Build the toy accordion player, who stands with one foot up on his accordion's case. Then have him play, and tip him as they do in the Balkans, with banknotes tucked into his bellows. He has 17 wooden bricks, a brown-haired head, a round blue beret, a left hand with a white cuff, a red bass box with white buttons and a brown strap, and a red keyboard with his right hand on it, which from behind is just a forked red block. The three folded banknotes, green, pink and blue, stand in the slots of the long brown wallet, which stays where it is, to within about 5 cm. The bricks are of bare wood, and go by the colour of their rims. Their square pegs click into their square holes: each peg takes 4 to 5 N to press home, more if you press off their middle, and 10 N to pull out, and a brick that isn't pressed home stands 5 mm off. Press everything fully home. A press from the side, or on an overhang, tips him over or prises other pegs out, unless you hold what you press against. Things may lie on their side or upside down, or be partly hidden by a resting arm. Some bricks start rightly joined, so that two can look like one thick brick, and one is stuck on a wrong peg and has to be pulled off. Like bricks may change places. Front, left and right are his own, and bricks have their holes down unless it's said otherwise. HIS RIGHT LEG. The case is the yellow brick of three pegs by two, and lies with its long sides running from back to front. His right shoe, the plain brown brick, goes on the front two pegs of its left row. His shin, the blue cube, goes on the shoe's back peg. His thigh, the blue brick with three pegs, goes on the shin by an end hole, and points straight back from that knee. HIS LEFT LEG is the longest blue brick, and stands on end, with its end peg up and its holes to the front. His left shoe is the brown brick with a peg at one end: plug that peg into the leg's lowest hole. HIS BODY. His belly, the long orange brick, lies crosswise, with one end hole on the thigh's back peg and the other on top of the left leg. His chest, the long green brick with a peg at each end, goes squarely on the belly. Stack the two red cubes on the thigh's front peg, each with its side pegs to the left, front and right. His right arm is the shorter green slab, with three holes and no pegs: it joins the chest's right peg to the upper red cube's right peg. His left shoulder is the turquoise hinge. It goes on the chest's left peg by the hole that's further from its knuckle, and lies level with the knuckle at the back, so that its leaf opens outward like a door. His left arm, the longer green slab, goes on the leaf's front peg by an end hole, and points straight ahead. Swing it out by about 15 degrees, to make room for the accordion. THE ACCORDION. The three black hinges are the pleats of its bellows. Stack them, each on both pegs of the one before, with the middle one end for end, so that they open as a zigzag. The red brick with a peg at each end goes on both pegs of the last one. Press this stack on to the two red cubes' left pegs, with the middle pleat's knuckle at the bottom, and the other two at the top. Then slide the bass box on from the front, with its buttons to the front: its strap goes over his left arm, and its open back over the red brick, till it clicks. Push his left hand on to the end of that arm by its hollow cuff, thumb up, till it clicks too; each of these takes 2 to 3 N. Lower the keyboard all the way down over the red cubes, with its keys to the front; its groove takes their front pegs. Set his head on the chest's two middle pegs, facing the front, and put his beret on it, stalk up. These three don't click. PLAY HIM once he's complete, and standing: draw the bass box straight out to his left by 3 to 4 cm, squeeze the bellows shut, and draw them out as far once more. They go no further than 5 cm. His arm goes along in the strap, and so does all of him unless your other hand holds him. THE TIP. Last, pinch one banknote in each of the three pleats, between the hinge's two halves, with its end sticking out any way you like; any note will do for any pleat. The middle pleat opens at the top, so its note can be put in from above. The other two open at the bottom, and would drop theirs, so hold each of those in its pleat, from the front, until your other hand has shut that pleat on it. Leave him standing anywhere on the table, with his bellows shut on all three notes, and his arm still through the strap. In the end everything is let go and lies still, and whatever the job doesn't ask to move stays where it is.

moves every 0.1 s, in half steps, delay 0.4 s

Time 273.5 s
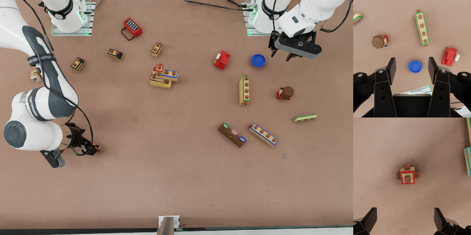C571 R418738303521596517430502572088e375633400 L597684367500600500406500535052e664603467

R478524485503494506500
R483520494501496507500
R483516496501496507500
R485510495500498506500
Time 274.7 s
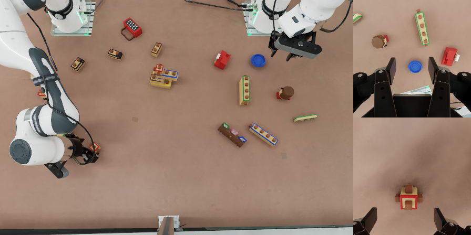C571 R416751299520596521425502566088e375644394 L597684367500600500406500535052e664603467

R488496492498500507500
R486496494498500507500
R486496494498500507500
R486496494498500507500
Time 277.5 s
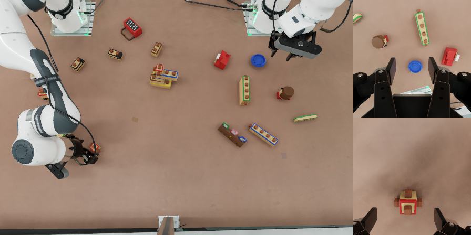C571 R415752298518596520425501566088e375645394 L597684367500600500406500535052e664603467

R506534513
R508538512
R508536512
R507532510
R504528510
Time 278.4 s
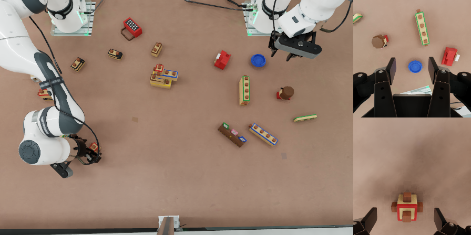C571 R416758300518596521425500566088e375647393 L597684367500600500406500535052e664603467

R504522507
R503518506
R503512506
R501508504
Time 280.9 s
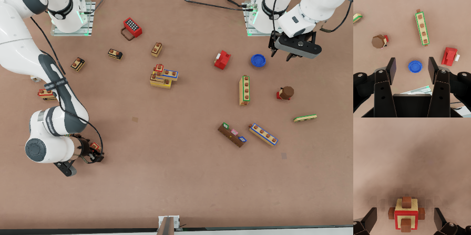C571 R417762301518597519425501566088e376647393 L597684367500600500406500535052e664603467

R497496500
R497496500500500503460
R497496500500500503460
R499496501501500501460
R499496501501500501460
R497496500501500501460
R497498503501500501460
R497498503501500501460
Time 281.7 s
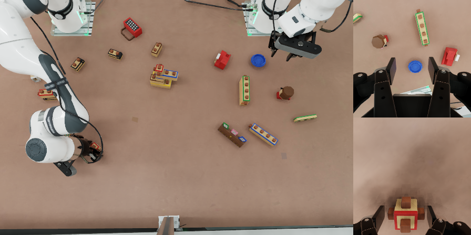C571 R417762301517597519425500566054e376647393 L597684367500600500406500535052e664603467

hold
hold
hold
hold
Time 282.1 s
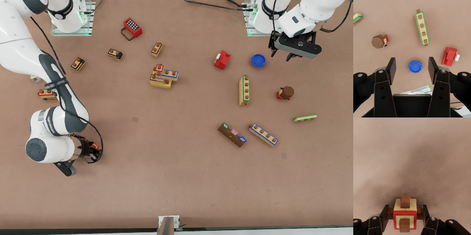C571 R417762301517597519425500566054e376647393 L597684367500600500406500535052e664603467

R499476501
R499456501
R519424509500504500490
R539398516500508503490
R572390535498516504490
R597392550498522507490
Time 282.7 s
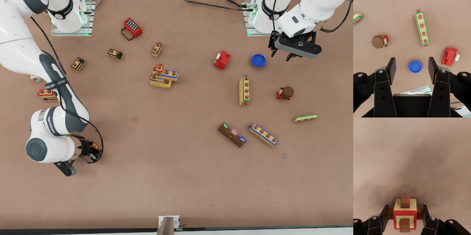C571 R417761301516597519425500566054e376646394 L597684367500600500406500535052e664603467

R600414560498522507490
R592436563498522504490
R577454555498522504490
R546474536499516501490
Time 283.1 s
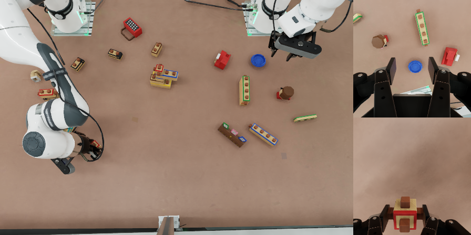C571 R424746302515598516430499571054e379639398 L597684367500600500406500535052e664603467

R544478533497516500490
R549476534494518500490
R562470541494522500490
R553472535496516498490
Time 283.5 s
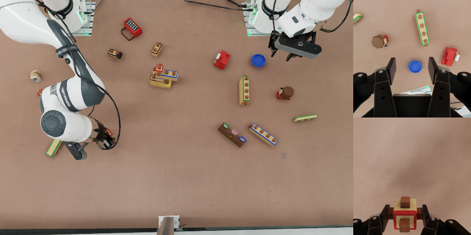C571 R437737310513598515437497577054e383630404 L597684367500600500406500535052e664603467

R555468542496518498490
R556466544496520498490
R561464550496524498490
R549470542496518498490
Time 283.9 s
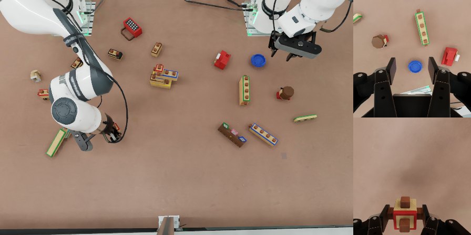C571 R446733316512599512445497583054e386625409 L597684367500600500406500535052e664603467

R550468546497518497490
R550468549496520496490
R555464555496524496490
R546472545496518496490
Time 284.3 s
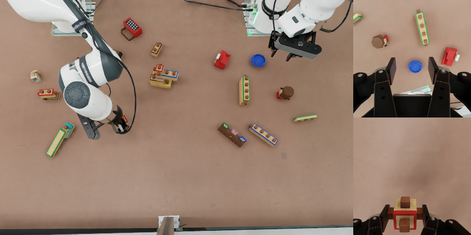C571 R455729323512599509454498589054e388620414 L597684367500600500406500535052e664603467

R547468552497518494490
R548466556497520494490
R554464562496524493490
R544470549499520493490
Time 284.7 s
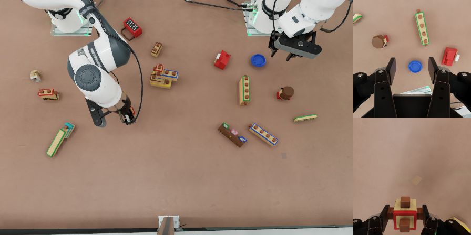C571 R462725331512599506462499593054e389616420 L597684367500600500406500535052e664603467

R544468557498520491490
R544466560499522490490
R550464570499526490490
R542470559499520490490
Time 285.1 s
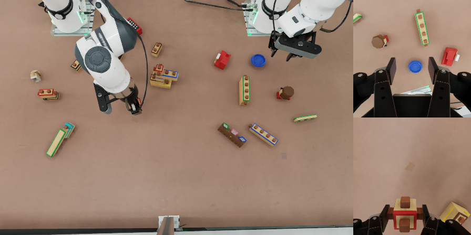C571 R469720339513599503472501596054e390612426 L597684367500600500406500535052e664603467

R545468565501520489490
R543466569501522489490
R547462576502526487490
R539468561502520487490
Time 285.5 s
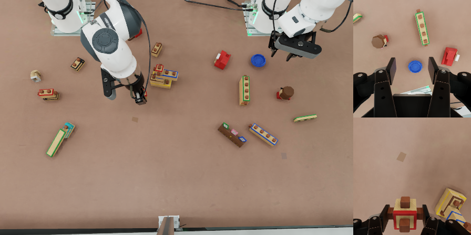C571 R474717347514599500482503598054e390608432 L597684367500600500406500535052e664603467

R538470568502522487490
R536470573504524486490
R538470581504528486490
R532474565502522487490
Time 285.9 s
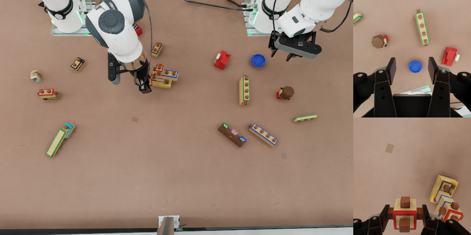C571 R479713357516599498493503600054e388604438 L597684367500600500406500535052e664603467

R529484568504522486490
R527494565504520486490
R525500564504520486490
R522500551503516489490
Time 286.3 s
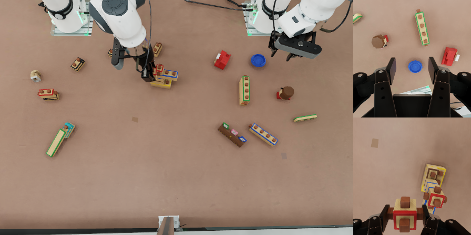C571 R484710367519598496505503600054e387602444 L597684367500600500406500535052e664603467

R519506536503512489490
R517510522502510490490
R515514513502508490490
R515514511503506492490
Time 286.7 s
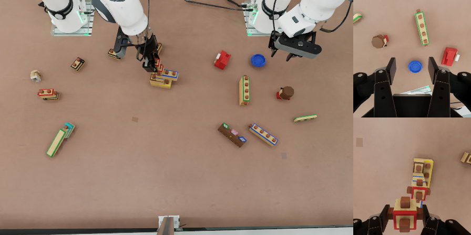C571 R486711376522597495514502599054e385600448 L597684367500600500406500535052e664603467

R517508509503504492490
R521506505503504492490
R522506504502502493490
R523510501502502493490
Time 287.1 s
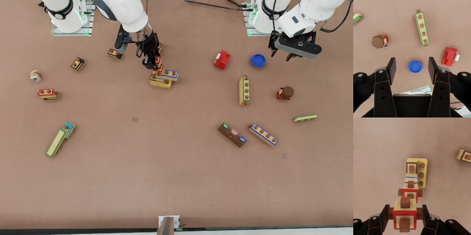C571 R486714379523597494517502598054e385599450 L597684367500600500406500535052e664603467

R523514501502502493490
R524512500502502493490
R526508498503502494490
R527504497503502494490
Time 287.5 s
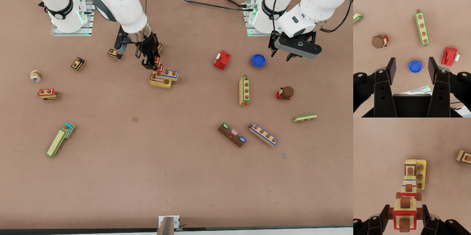C571 R485715380523597494518502598054e385599450 L597684367500600500406500535052e664603467

R527500497502502493490
R527500497502502493490
R526500496502502493490
R526500496503502494490
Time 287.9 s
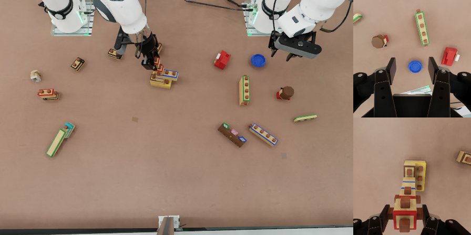C571 R485717380523597494518502598054e385599450 L597684367500600500406500535052e664603467

R526500496503502494490
R526500496503502494490
R526500496503500494490
R526500496503500494490
R526500496503500494490
R526498496502500493490
R524498494502500493490
R522498494
R517498492
R516498494
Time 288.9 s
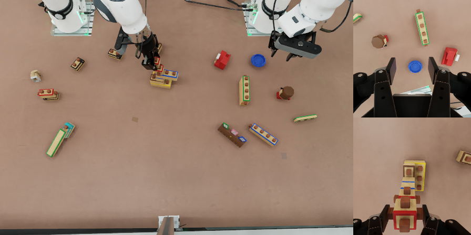C571 R485717381524597494519501598054e385599449 L597684367500600500406500535052e664603467

R516496494
R516496494
R516496494
R516496494
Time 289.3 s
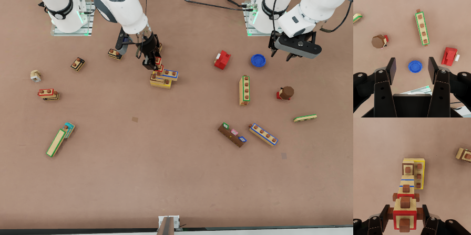C571 R486717381525597494519501598054e385600449 L597684367500600500406500535052e664603467

R516496494
R513498494
R510500493
R505502493
R502502496
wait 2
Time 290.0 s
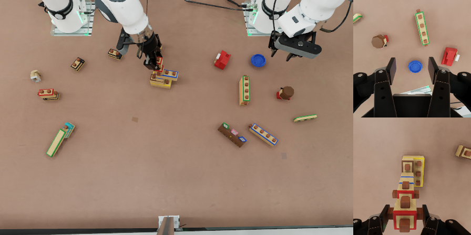C571 R488717380526596495519500598054e386600449 L597684367500600500406500535052e664603467

hold
R499502496501500501490
R499506496
R500508497
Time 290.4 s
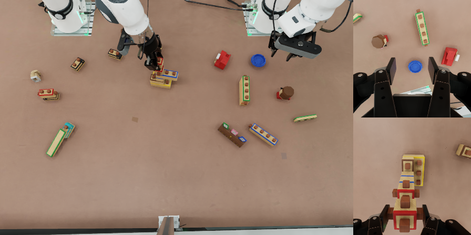C571 R488717380526596495519500598054e386600448 L597684367500600500406500535052e664603467

R499510499501500504490
R499510499
R499510499
R497508500
R496506498
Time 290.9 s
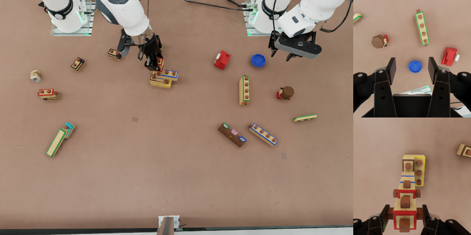C571 R488718380526596495519500598054e387600448 L597684367500600500406500535052e664603467

R496504498
R496502498
R496500498
R496500498
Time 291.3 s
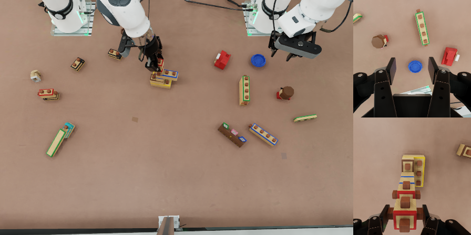C571 R489719380526597496519499598054e387601447 L597684367500600500406500535052e664603467

R496500498
R496500498
R496500498
R496500498
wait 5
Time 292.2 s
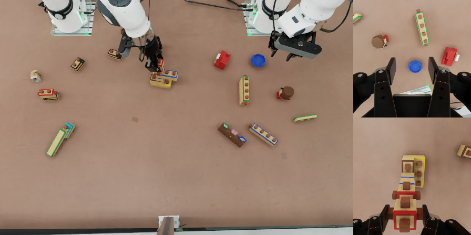C571 R488719380525597495518500598054e387601447 L597684367500600500406500535052e664603467

hold
hold
hold
hold
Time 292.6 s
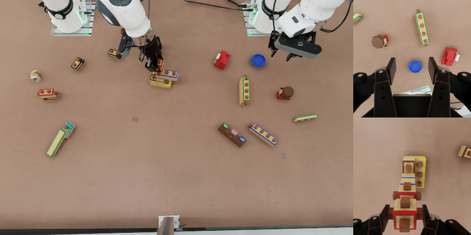C571 R488719380525597495519500598054e387601447 L597684367500600500406500535052e664603467

hold
R497504500
R497508500
R499512501
R499516501
R500518500
R500518500
R500520500
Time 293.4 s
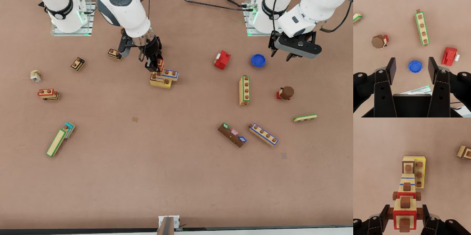C571 R488720380524597496519500598054e387601447 L597684367500600500406500535052e664603467

R500520500
R497530503
R494538505501500501490
R490544507503500503490
R488544508
R485548511504500504490
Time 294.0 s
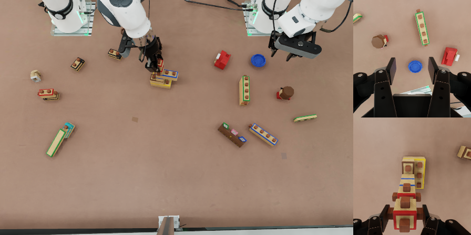C571 R488720380524597496519500598054e388601446 L597684367500600500406500535052e664603467

R482554513505498506490
R481554515505498506490
R481554515505498506490
R485540511504500504490
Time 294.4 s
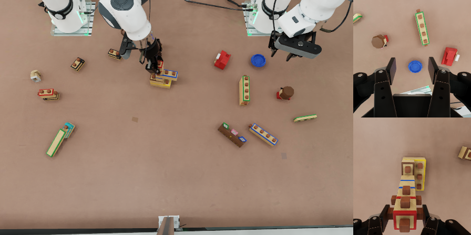C571 R488723380524597496519499598054e389602445 L597684367500600500406500535052e664603467

R491526508501500501490
R494514505
R499502501499500499490
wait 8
R497502503499500499520
R497502503499500499520
R497502503499500499520
R497502503499500499512
hold
hold
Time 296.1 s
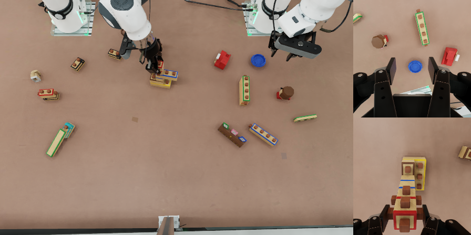C571 R488723380524597496519499598061e389602445 L597684367500600500406500535052e664603467

hold
hold
R499496501
R499496501
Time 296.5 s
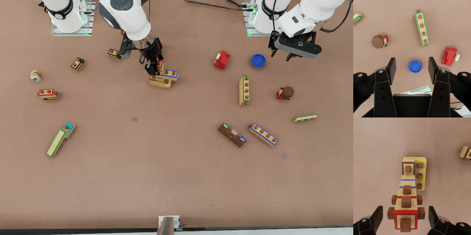C571 R488723380524597495519500598074e389602445 L597684367500600500406500535052e664603467

R499496501
R493474501 L502516485495510494528
R489454502 L506532468486522488528
R483428505500494500500 L507546454483532481528
R475408512500490503500 L505556446480534478516
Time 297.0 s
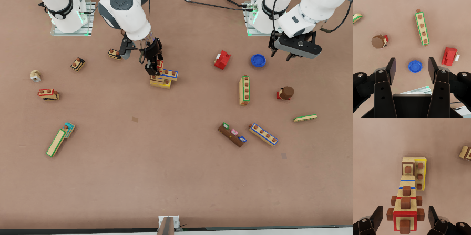C571 R488723380524597495519500598074e388601446 L597684367500600500406500535052e664603467

R475408514503488503500 L503554449483532478500
R478404517500474503500 L506558444483536472500
R482406519500462503500 L507562437485540468500
R489414518499452501500 L509566430485544465500
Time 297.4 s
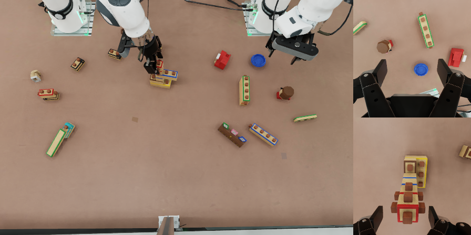C571 R487716379525597494518501598074e386600449 L598687364504600494411506545080e663603465

R495420518499448501500 L509568427488546463500
R499430517499446501500 L512568427489548461500
R502438517499444501500 L512566427491550460500
R503446516499444501492 L512564427493550460500e371472465
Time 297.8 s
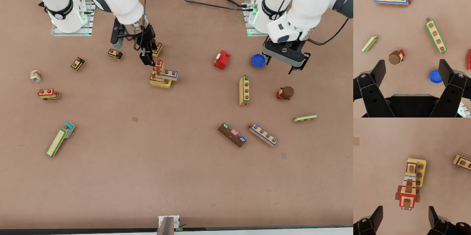C571 R483703382524597495502505600074e380597455 L599694358512598486422518560080e659602462

R502452514500444500492 L513562428496550460500e361476466
R502458514499444499493 L516560426499550460500
R501460513499444499500 L519558423501550459500
R501464513499444499500 L518554422503550459500
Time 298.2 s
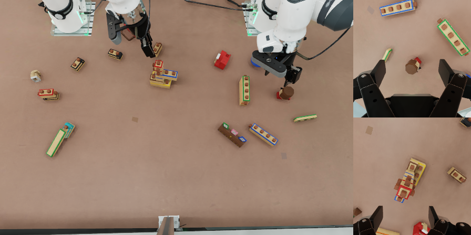C571 R482694384523597498475508596073e377596459 L599702350522595479443530576080e648599457

R501466516500444497500 L517550420505548461500
R502470514500444497500 L515550421506548462500
R502474514500444497500 L517550420506548462500
R503478516499446496500 L520552420509548462500
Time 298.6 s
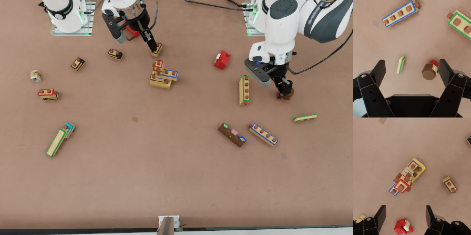C571 R481690386522597501449511585065e376596460 L600711343529592474469534589080e633597454

R505480517500446494500 L522554420512548462500
R503482519500444494500 L525558421513548464500
R503484519500444494500 L525562423516548467500
R503484519500444494500 L525566426518548470500
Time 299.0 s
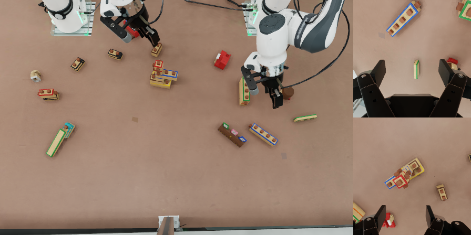C571 R480688388522598504427514567065e376595461 L599718336534590472496531595080e614598450

R506486519500444494500 L525568426520548474500
R508488520500444492500 L526576425521548476500
R508490520500444492500 L529584425524548479500
R506494519500446492500 L533596427522542480500
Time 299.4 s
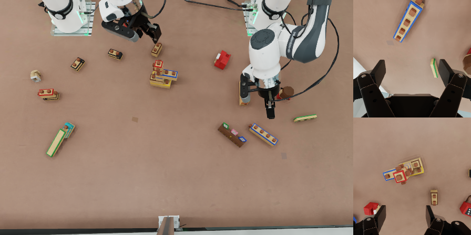C571 R479687389522597507412517544065e375595461 L600724327539587470524522595080e600604445

R503496519500448492500 L538606428521538484500
R506496516502460493500 L534594442515528487500
R505498517502458493500 L536590454510518491500
R503502519503454492500 L536586462506512492500
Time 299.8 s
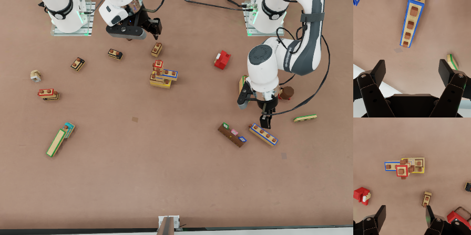C571 R479688391522597510403520517065e375595461 L602732319540587470547509588080e594610436

R505504520502448490500 L533580470504508496500
R505508520502446490500 L532578473503504497500
R505512520502446490500 L528564480
R503514521501446489500 L525552486
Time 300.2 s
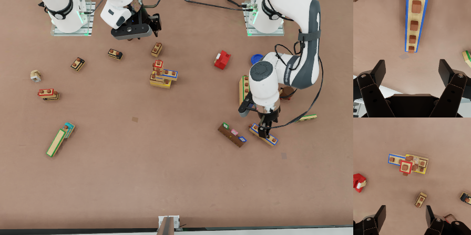C571 R479688393522597513403522495065e375595461 L605741312540587471557502582080e592616428

R505514520502446487500 L519542491
R505516520502446487500 L516536494
R505516520502446487500 L516536494
R505516520502444487500 L517536495
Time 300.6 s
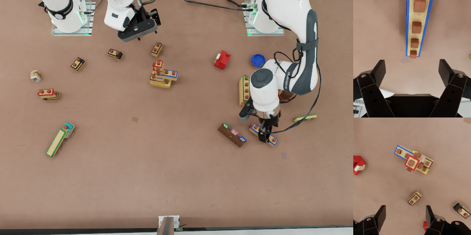C571 R478689395522596516409526468065e375595460 L607746310540587471557501582080e591619424

R508516520502444487500 L519538497
R508516520501444486500 L519538497
R509516519501446486500 L519538497
R506518519502446485500 L519538497
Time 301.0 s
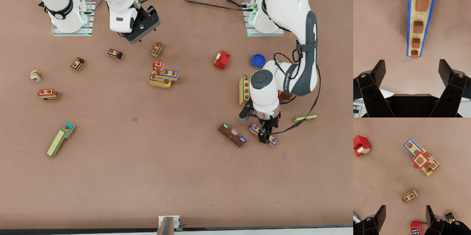C571 R477691397522596519422529444065e375595460 L607746310540587470557501582080e590620424

R506518519502446485500 L519538497
R506520519502446485500 L519538497
R508522517502446485500 L517534495
R509524519502446485500 L512526495
